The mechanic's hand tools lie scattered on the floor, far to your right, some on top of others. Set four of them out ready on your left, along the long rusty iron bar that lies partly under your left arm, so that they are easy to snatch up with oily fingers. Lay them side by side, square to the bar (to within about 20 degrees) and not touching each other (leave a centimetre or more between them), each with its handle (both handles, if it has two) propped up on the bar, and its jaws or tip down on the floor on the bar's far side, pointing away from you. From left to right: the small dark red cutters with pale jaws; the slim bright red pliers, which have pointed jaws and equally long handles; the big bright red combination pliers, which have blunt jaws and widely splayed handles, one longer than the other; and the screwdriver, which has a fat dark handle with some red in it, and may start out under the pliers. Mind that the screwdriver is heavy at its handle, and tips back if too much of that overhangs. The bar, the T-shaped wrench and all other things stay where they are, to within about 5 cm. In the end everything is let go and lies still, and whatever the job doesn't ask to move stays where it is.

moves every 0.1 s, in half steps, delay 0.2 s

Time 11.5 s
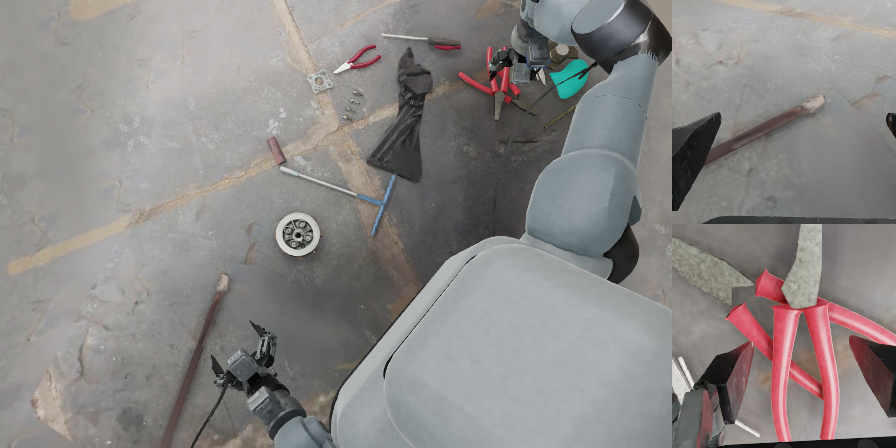C580 R610824401500600493400500501066e607679348 L444782241445559559574501567101e541703132

hold
R497506494497500500500
R496512490
R497522491
R503528494497500500500
R503526497
R508518503
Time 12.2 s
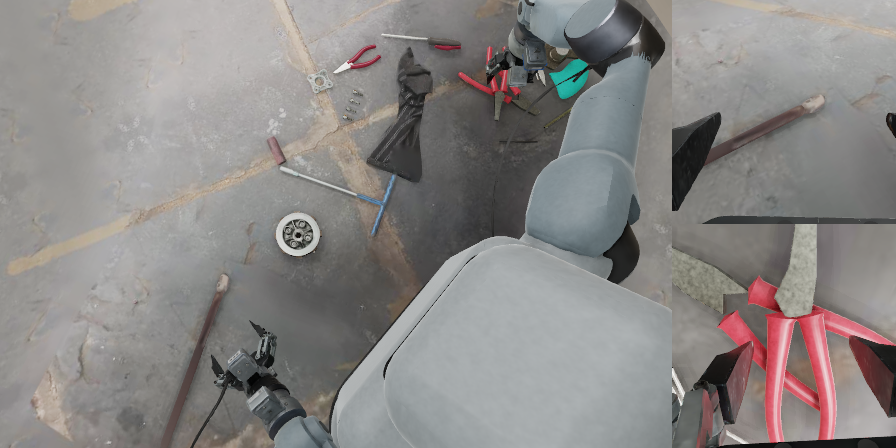C580 R608828399499600491400499501066e605682348 L444782241445559559574501567101e541703132

R510506504501500499460
R508502500500500497460
R503500500500500500460
R500500500500500500460
R501500501500500500460
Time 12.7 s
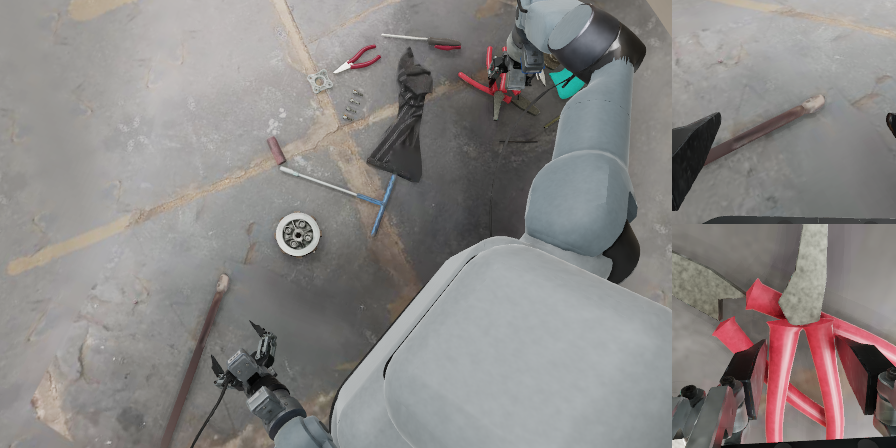C580 R609830399500600491400500501047e601686347 L444782241445559559574501567101e541703132

R503500500500500500460
R503492500
R503484500
R501464501
R499450504
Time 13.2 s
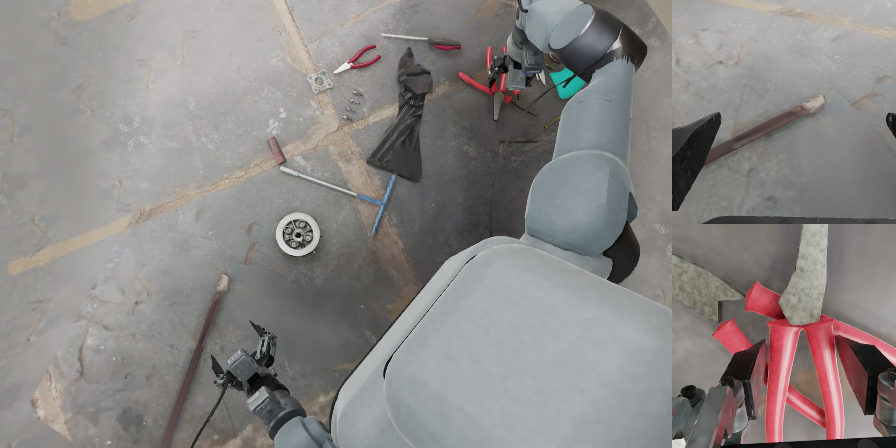C580 R609829398500600490400500501048e603684348 L444782241445559559574501567101e541703132

R496444501
R490446499
R490460499
R492474500e507470504
R493488499e497484506
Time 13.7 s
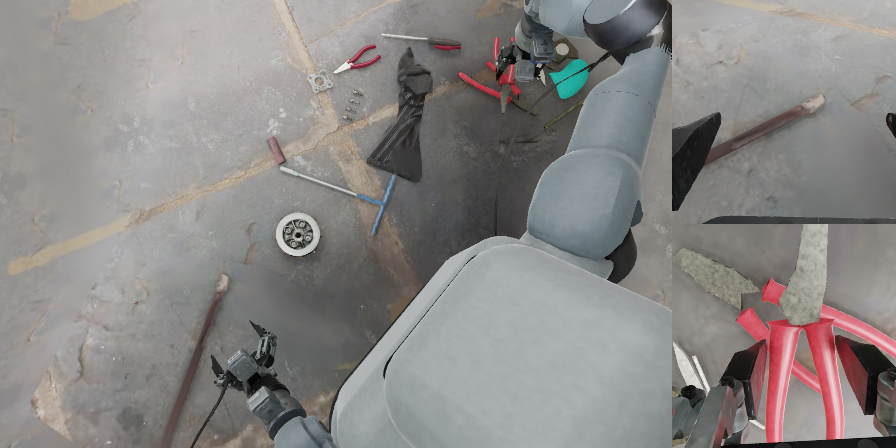C580 R610817399500600491400500501048e609673349 L444782241445559559574501567101e541703132

R497494500
hold
R500496503
R501498504
hold
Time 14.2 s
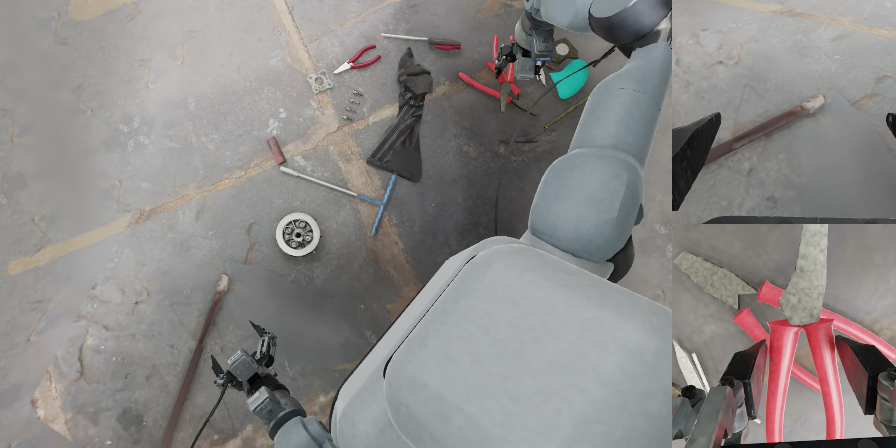C580 R609816399500600491400500501048e610670349 L444782241445559559574501567101e541703132

hold
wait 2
R494498494500506500490 L500500506
R487498490500510500490 L500502511500502500500
R469496477501520499490 L503504523499506499500e462510487
R452494468501530499490 L505506528496508499500e451514484
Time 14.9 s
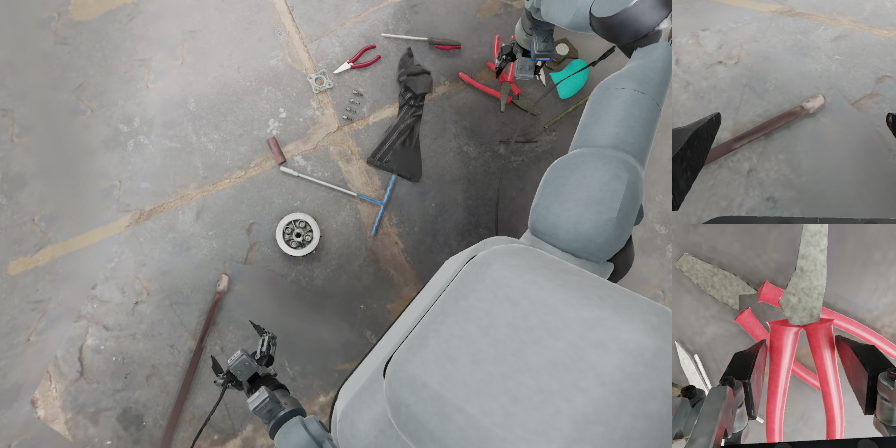C580 R609815398500600491400500505048e611669349 L444782242445559559574501567101e539704132

R440494458499534501490 L508504534497510500500
R438496457500536503490 L511504537499510499500
R441494457500536500490 L511506534499510499500
R442494456500536500490 L508506534499510499500
R438494457500536500490 L510506533496510499500e466518503
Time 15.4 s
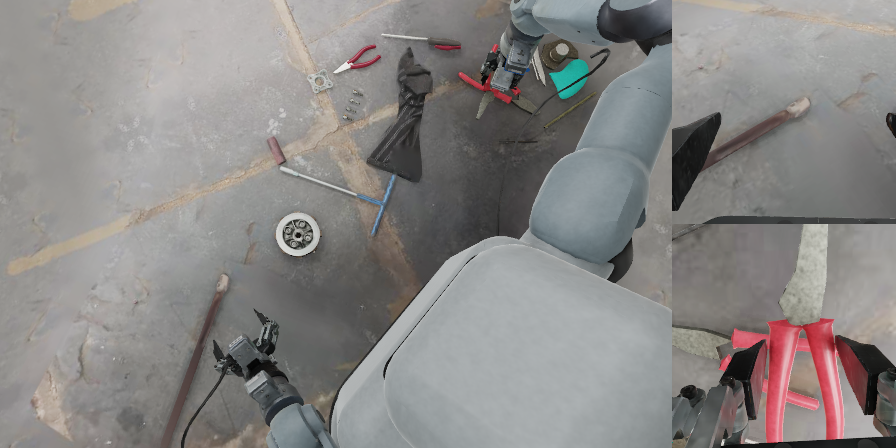C580 R598815389499600492407502537048e615665347 L446783250451561562579502561101e532708131

R441494457500536500490 L510506533497510500500e465518501
R441494457499536501490 L511504534499510499500
R440492456499536501490 L512508533496510499500
R441492457500536500490 L511504534497510500500
R441492457500534500490 L512504533499510499500
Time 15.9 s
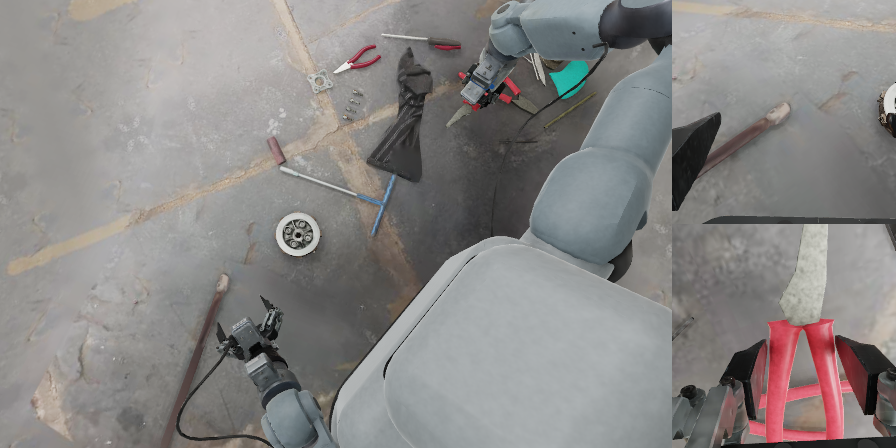C580 R584814380498600494426503567048e617663346 L449784258457564564584503554101e525712133

R441494457499534499490 L511506531497510500500
R441492457499536499490 L511506531497510500500
R437492458499536501490 L520506526496510499495
R438494457499536501490 L525508520496510499495
R442494456500536500490 L530506519497512500500
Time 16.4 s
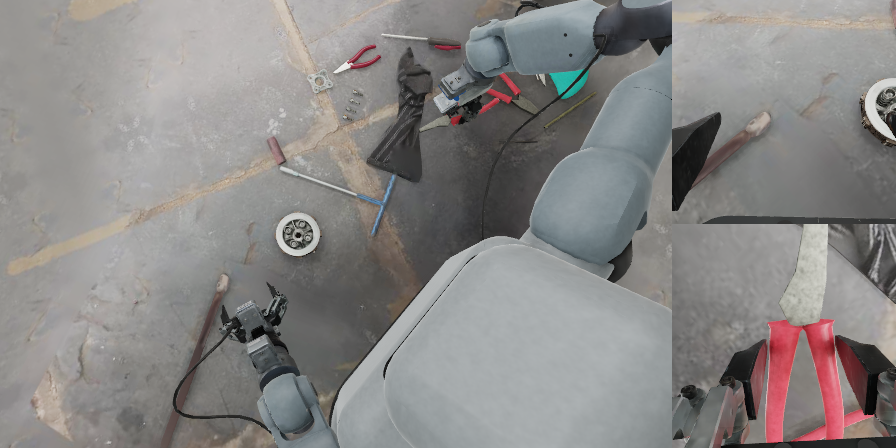C580 R571812370497600494454504589047e617663346 L452786265463566566588503547100e520717135

R444494451497534500490 L528506517497512500500
R442494453497534500490 L530506516497510500500
R444494457500536500490 L530506516497510500500
R444494454497536500490 L531508514496510499500e477504500
R444494451497534500490 L530506516497510500500
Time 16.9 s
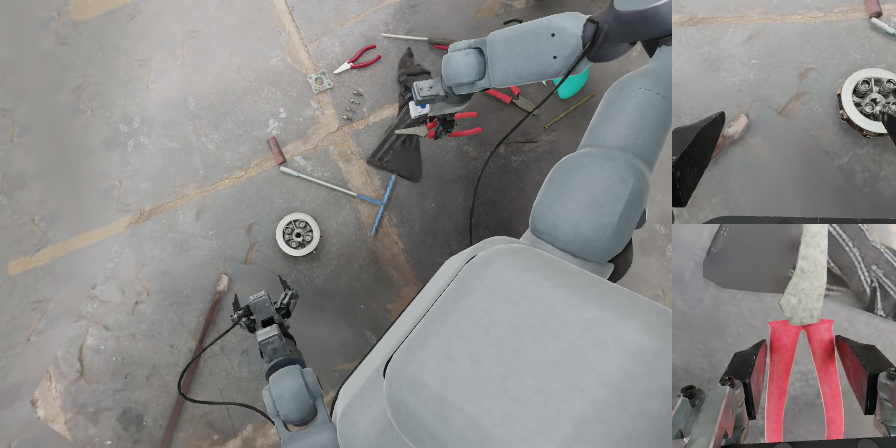C580 R558811360497600496488504599047e615665347 L459787269469567567592504538097e516718136

R442494456499534501490 L531506517497510500500
R444494454497536500490 L530506516497510500500
R445494456497536500490 L530506516497510500500
R444492457499534501490 L531508514497510500500
R442492459499534501490 L531508514497510500500
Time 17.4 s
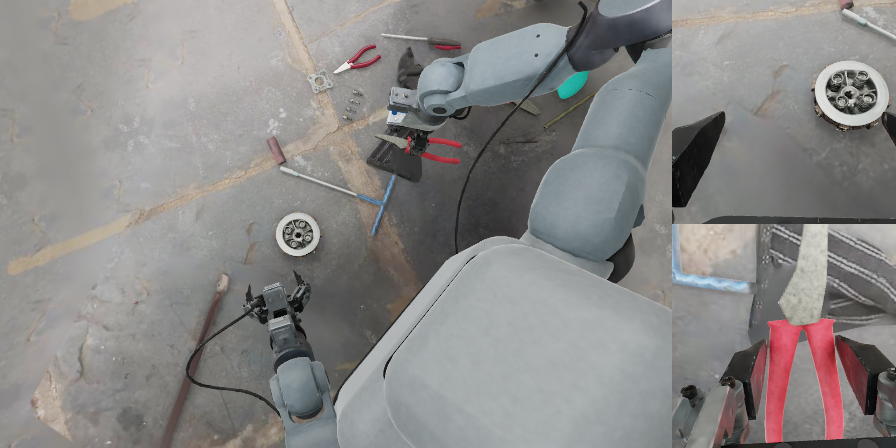C580 R545810350496600495523506597047e611670349 L467788273475569568595505530097e513719137

R442494456497534500490 L530506513496510499500
R442494456497534500490e466516511 L531506514496510499500
R444492457499536501490e465514512 L530504516497510500500
R445492459499534501490 L530506516497510500495
R444492457499534501490 L530508516496510501495
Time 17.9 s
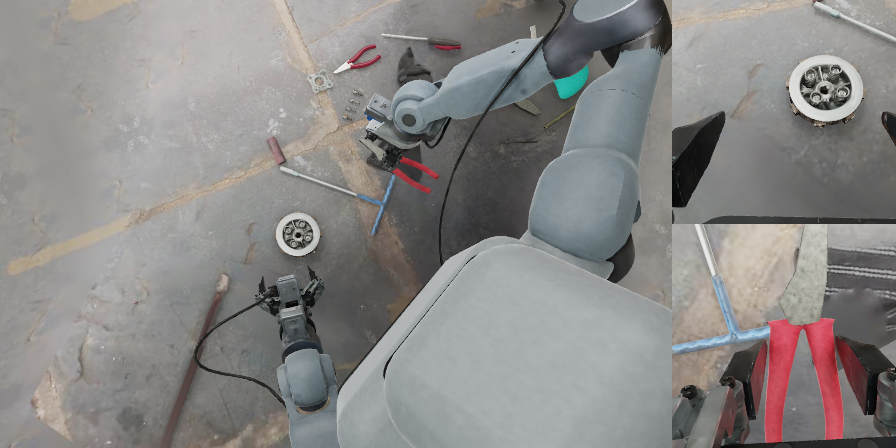C580 R532809340495600496555507583047e604675350 L474790277481571568597505522097e510721139

R442492456499536501490 L528508517496510501500
R444492454497536503490 L528506520497510500500
R444492454497536503490 L524504521499510501500
R445492456497536500490 L522506523499510501500
R444492454496536501490 L522506523497510500500
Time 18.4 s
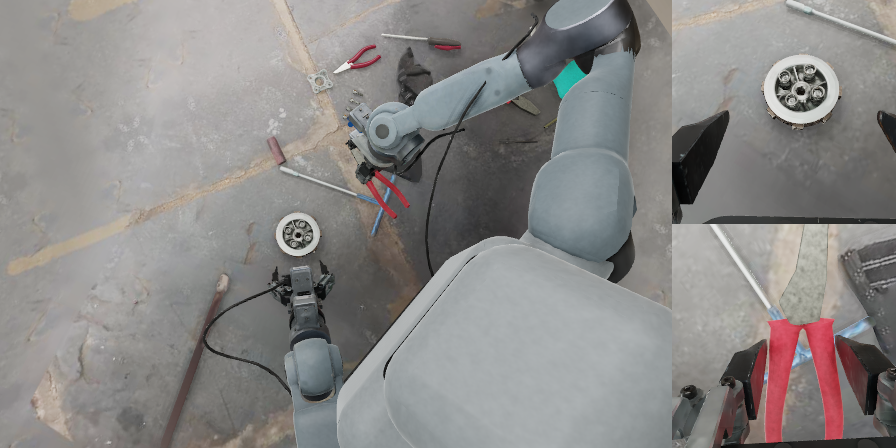C580 R519808330493600497581507559048e596681351 L481791281486573567599507513093e507724142

R442492456497536503490 L521506524497510500500
R445494456499536501490 L521506524497510500500
R445494453497536503490 L521506524496510501500
R444492454497536503490 L521506524496510501500
R447492457497536503490 L521506524497510500500
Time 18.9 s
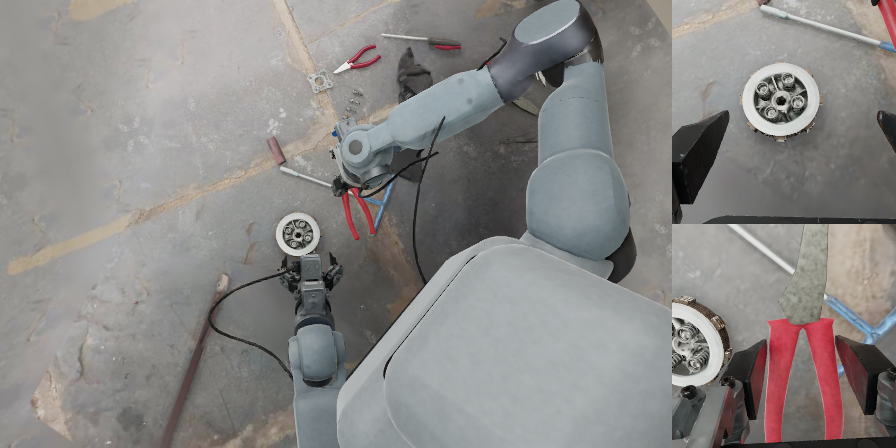C580 R506807320492600498596509527048e588691349 L486793287491575566600508505093e506727147

R445492459499534504490e475552474 L520508520497510500500e573516537
R451494461499534501490e478554472 L518508519496508499500e561514536
R463496469497524503490 L515514519497506500500
R473496481497514503490 L511520520497504500500
R489498494500508500490 L507530521
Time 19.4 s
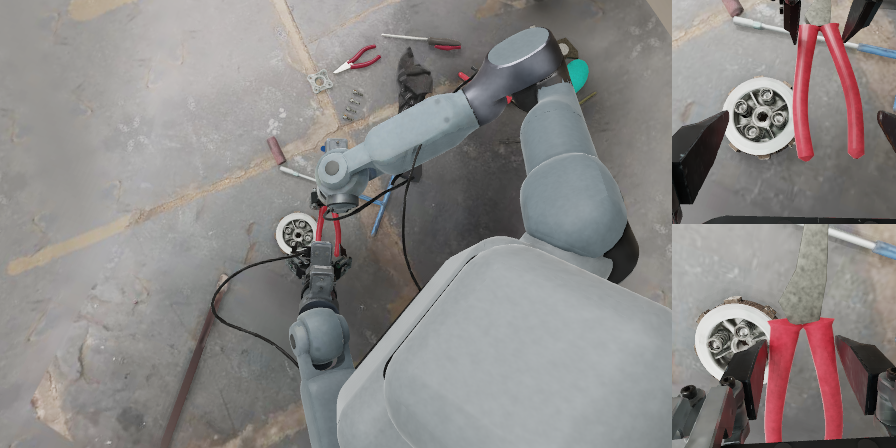C580 R494806310490599499599510498048e581700345 L491794293497576565600508495093e514731155

R492496494 L504532521
R494496497 L501528513
R496498499e509510492 L501522510
R496498499e509510492 L500518511
R497498497 L499518510
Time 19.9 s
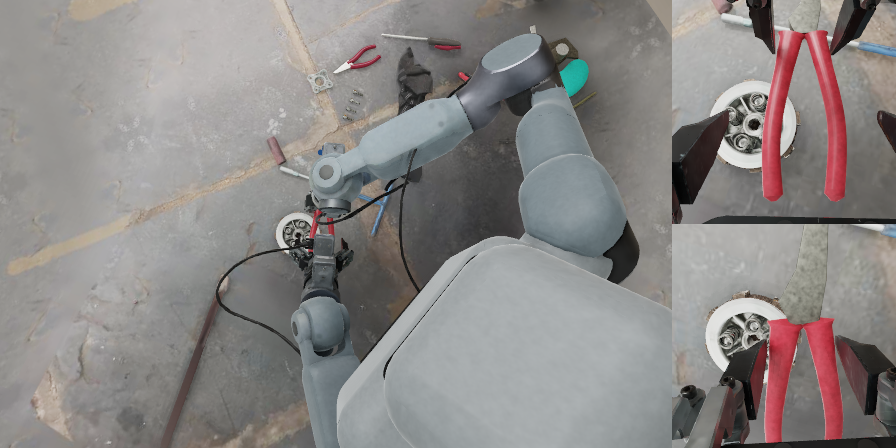C580 R493806310490600500599510495048e579702344 L492800297498577564600508494093e514733160

R496496499 L500516508
R496496499 L501514507
R496498499 L500512508
R496498499 L500512508
R496496499 L500510506
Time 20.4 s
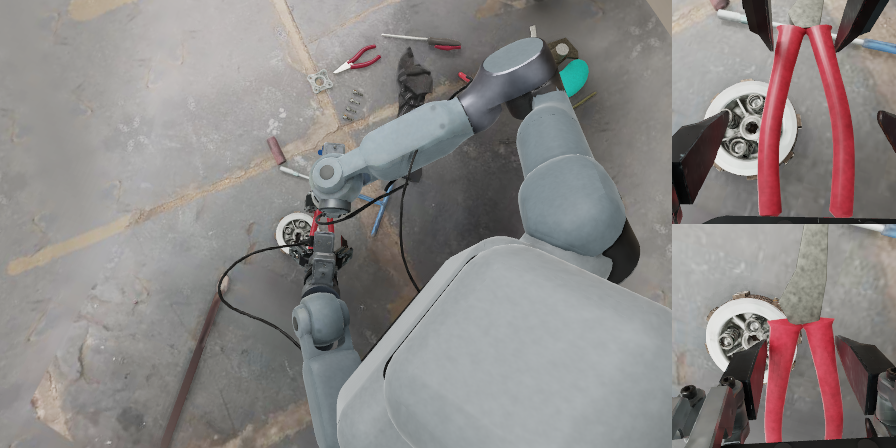C580 R493806310490600500599509494048e580703343 L492804298498577564600508494093e514734162

R496496499 L501504504500500500460
R494496500 L500500503501500501460
R494496500 L500500503501500501460
R496498499 L501502501500500500460
R499498496e506506494 L499502499499500501460
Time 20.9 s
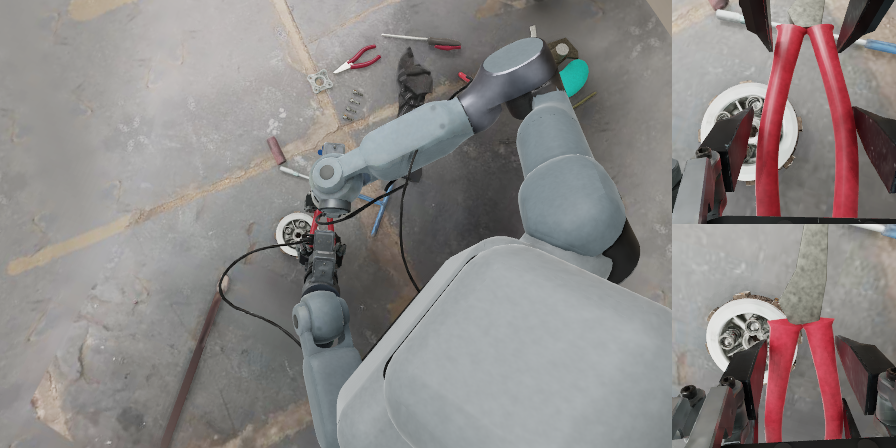C580 R493806310490600500599510494048e580703343 L493805299498576565599508494058e514734163

R497498497e506506494 L499502499499500501460e490500499
R497498497 L499502499500500500460e490500499
R497496497
R497496497
R497496497
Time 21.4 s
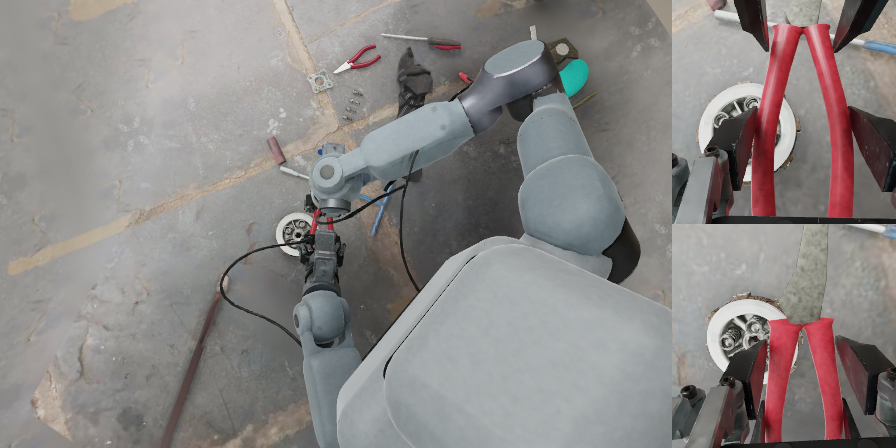C580 R493806310490600500599510494048e581704342 L493805299498576565599508494058e513734162

R497496497
R497496497
R497496497
R497498497500498503529
R497498497500498503529
R497492500500500500526
R503490509501502499509 L500494506
R503478517500498500500 L497494503
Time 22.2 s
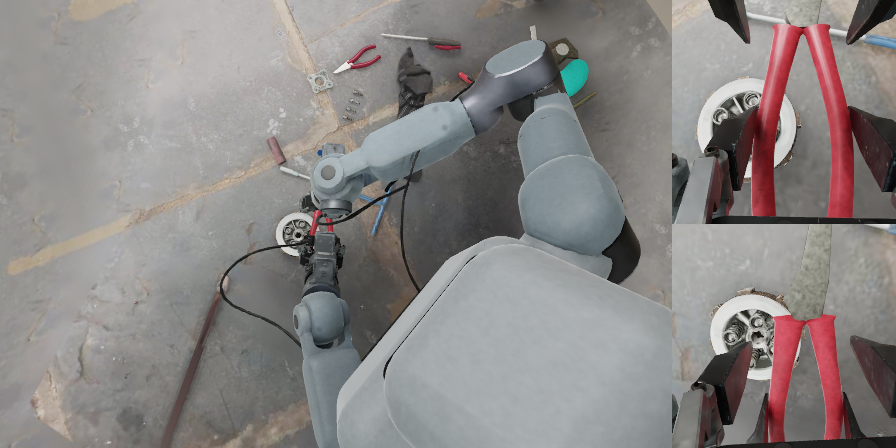C580 R493805309489599499599511495074e582703343 L492806298498577564599508494058e513734162

R507468524500496500500 L496494501
R512470533500488500500 L490494496500496500490
R522478531500478500500 L487496490500494500490
R534492534501470499500 L480498483501490499490
R541504533501466499500 L479498479501490499490
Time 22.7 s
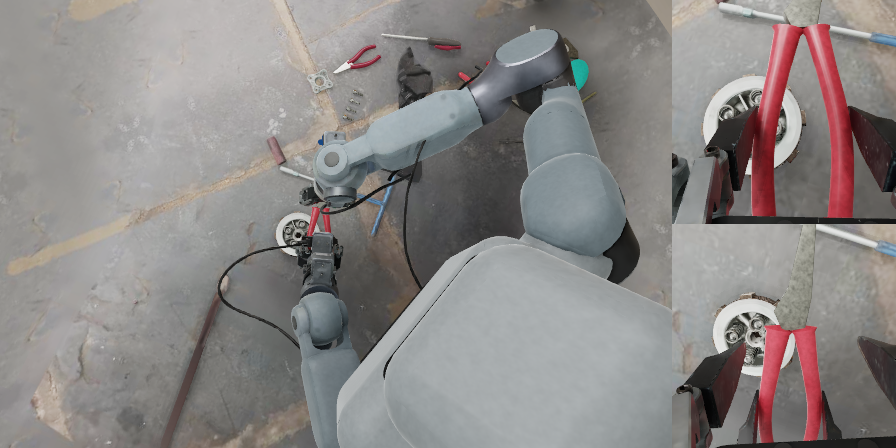C580 R495799314490599498599511505076e585698345 L490806297496577564600509496058e513734161

R544510533501464499500 L472498474500488500490e504490479
R545510534500462497500 L469498471500486500490e503490477
R544510533500462497500 L468498470500486500490
R545510537501464499500e534480500 L469500469501488499490
R548512537501464499500e533482499 L468498470501488499490
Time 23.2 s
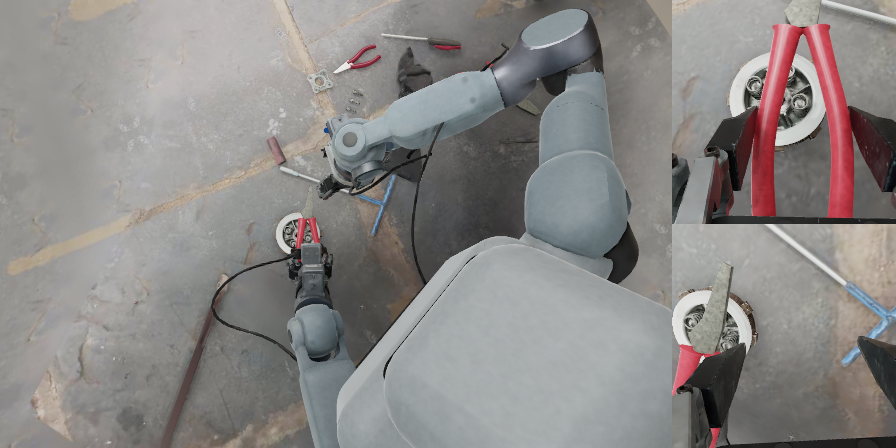C580 R505800321492599494592510539076e593690348 L483807290489577562599508507058e516732157

R548512534500464497500 L466500469500486500490
R548512534501464496500 L468498470500486500490
R545512537503464497500 L469498471501486499490
R546512536501464499500 L466498471501486499490
R549510536500464497500 L466498471501486499490e500490483
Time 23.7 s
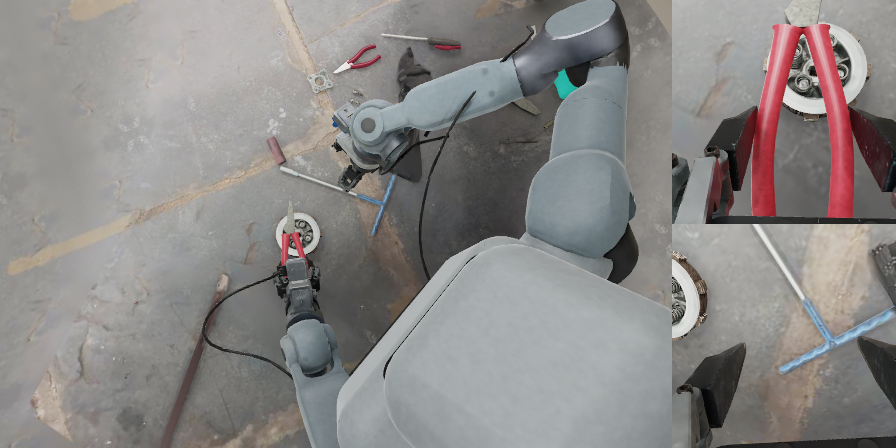C580 R516801328495600492572509569076e599684349 L474808282482578560598508519058e519729153

R548510537501464496500 L466498471500486500490e497490483
R545510537503464497500e483436528 L466498471501488501490
R548510537503464497500 L469500471501486499490
R552510541503462497500 L468500467500486500490
R552510541501462496500e469432522 L466498469500486500490e500492486
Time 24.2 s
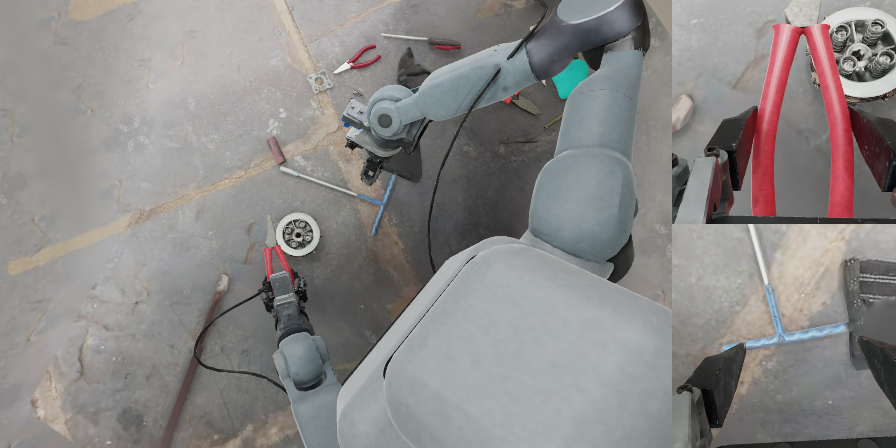C580 R527803335498600491544509590076e599674352 L465809274475578558595507531058e520727150

R553508540501464496500e473444515 L468498470501486499490e494492486
R549508541503464497500 L465500470500488500490
R549510539503464497500 L466500471500486500490
R551508537503464497500 L465498470500486500490
R549508536503464497500e486468506 L468498470501486499490e496492487
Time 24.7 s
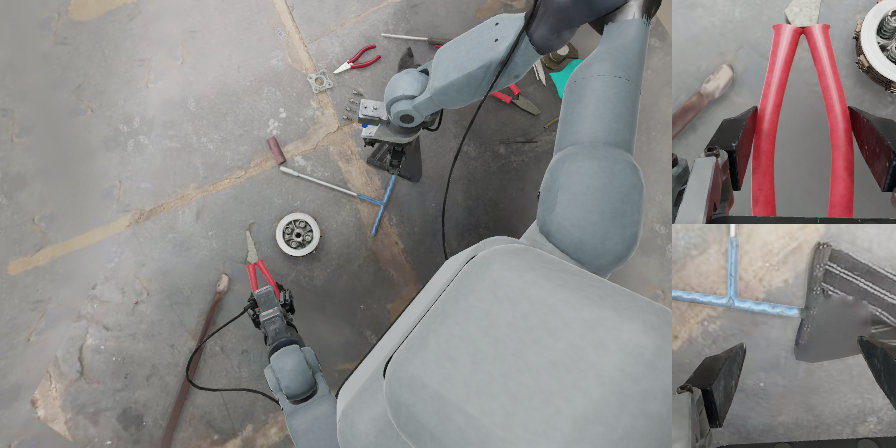C580 R538805343502600492509507599076e594661356 L457809265469578554590507542058e521725147

R546508536503464497500e477464508 L465498470503486500490e490492484
R548508540503462497500 L465500470501488501490
R549508539501464499500 L469502469500486500490
R551508537501464499500 L468504467500486500490
R549508539503464497500e486476503 L469502469500486500490e492494489
